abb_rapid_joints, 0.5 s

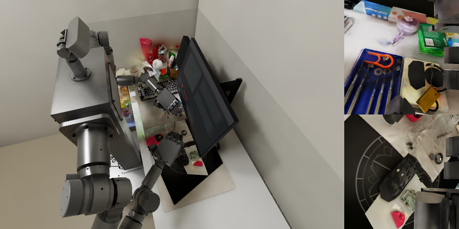R joints -130 58 -129 145 127 5 43, 267 -184 139, 7 28 -96, -96 -23 -14, 61, tips -61 -57 143, -75 -127 142, -51 -144 139, -6 -90 63. L joints -80 -79 -79 101 -85 -50 -59, 389 128 44, 32 25 -91, 73 -68 7, 52, tips -58 80 131, -66 138 125, -43 163 129, -11 105 33. Camera 181 -537 973, 16 55 -82, 96 -28 0
T_ROB_R: MoveAbsJ [-130.5,57.7,-129.1,145.5,126.5,4.9,42.6], vmax, fine, tool0;
T_ROB_R: g_MoveTo 60.9;
T_ROB_R: Set_thumb [-60.9,-56.7,143.1];
T_ROB_R: Set_index [-75.3,-126.9,141.6];
T_ROB_R: Set_middle [-50.7,-144.1,139.4];
T_ROB_R: Set_ring [-5.6,-89.9,63.4];
T_ROB_L: MoveAbsJ [-79.7,-78.6,-78.6,100.5,-85.2,-50.2,-59.0], vmax, fine, tool0;
T_ROB_L: g_MoveTo 52.1;
T_ROB_L: Set_thumb [-57.5,79.7,130.7];
T_ROB_L: Set_index [-65.7,137.9,125.4];
T_ROB_L: Set_middle [-43.1,163.1,128.9];
T_ROB_L: Set_ring [-11.0,104.9,32.5];

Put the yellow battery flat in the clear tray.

T_ROB_R: g_MoveTo 62.4;
T_ROB_R: Set_thumb [-61.1,-57.2,142.9];
T_ROB_R: Set_index [-75.0,-126.3,141.4];
T_ROB_R: Set_middle [-50.6,-144.0,139.3];
T_ROB_R: Set_ring [-5.6,-90.1,64.0];
T_ROB_L: MoveAbsJ [-80.7,-78.5,-78.2,99.7,-85.0,-50.7,-58.3], vmax, fine, tool0;
T_ROB_L: g_MoveTo 54.3;
T_ROB_L: Set_thumb [-57.5,80.0,130.5];
T_ROB_L: Set_ring [-11.1,104.9,32.3];
